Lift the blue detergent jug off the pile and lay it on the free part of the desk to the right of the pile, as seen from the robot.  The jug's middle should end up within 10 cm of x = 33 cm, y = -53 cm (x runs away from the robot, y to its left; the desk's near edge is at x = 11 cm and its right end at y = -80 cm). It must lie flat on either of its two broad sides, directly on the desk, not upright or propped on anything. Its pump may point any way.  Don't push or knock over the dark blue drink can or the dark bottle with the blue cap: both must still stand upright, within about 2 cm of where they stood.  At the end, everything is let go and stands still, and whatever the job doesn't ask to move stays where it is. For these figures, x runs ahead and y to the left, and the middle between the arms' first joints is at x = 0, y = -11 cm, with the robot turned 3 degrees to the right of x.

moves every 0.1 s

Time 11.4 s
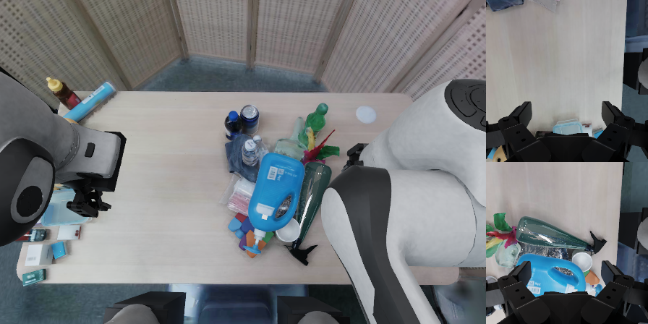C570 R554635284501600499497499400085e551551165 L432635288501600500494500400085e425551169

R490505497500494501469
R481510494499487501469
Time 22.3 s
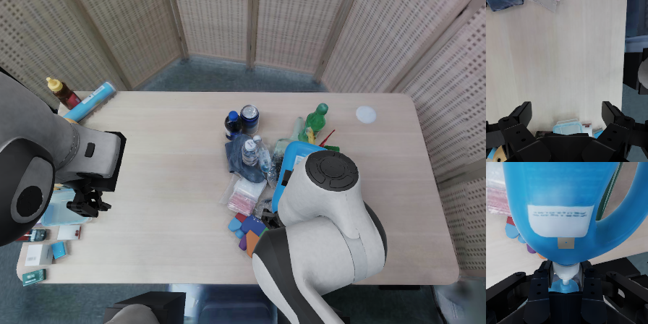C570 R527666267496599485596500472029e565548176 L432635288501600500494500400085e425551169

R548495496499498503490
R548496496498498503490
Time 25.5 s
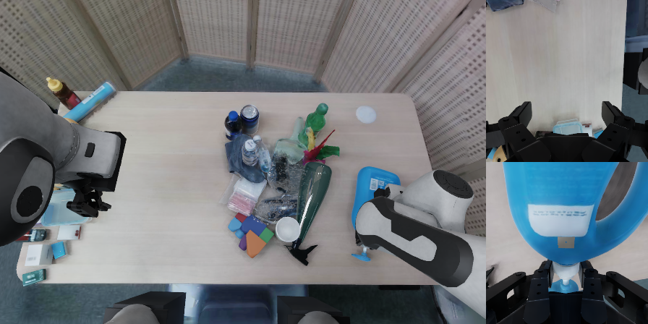C570 R588697262491596474596501472029e563545212 L432635288501600500494500400085e425551169

R503514506
R503514506
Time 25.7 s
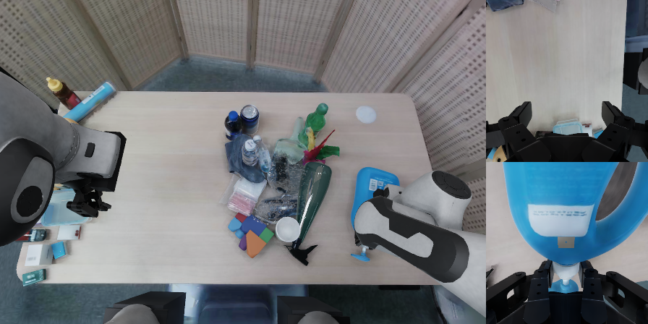C570 R588698263491596474596502472029e563545214 L432635288501600500494500400085e425551169

R503514506
R504513506
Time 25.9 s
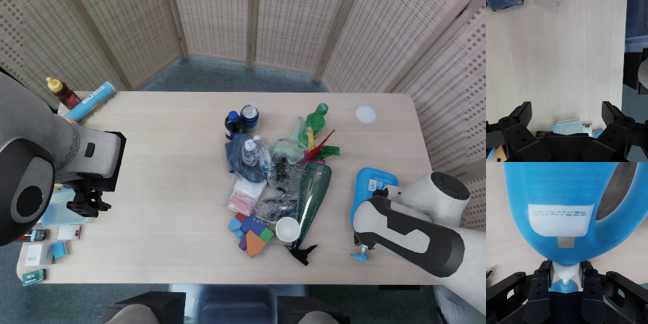C570 R588700262491596474596502472029e562545215 L432635288501600500494500400085e425551169

R503511506
R503509506
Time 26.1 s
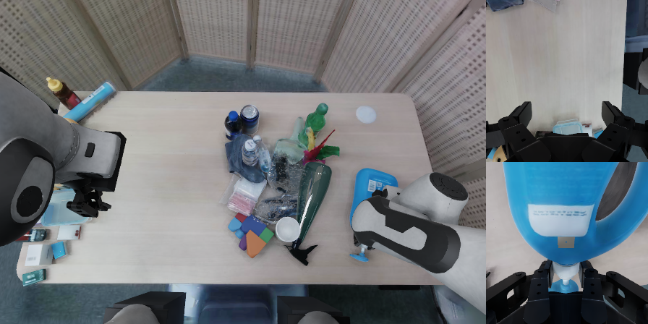C570 R588701262491596474596502472029e562545217 L432635288501600500494500400085e425551169

R503507507501498500516
R503506507502498500516
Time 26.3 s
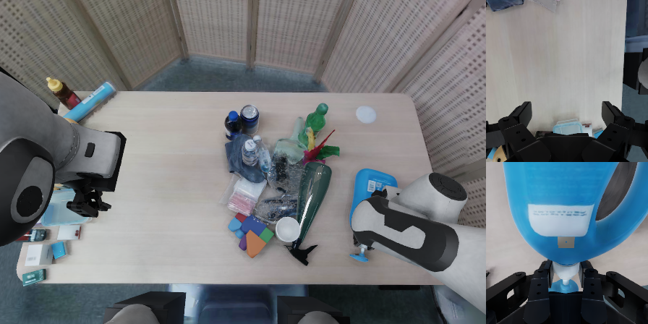C570 R588701262491596474596502472029e562546217 L432635288501600500494500400085e425551169

R503506507502499500516
R503506506501499499510
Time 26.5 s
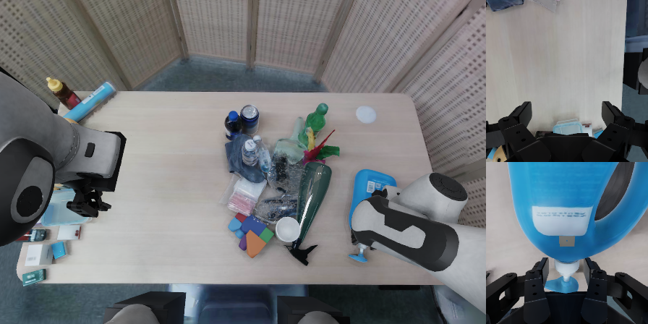C570 R588701263491596474596502472044e562546217 L432635288501600500494500400085e425551169

R503506505
R503506505
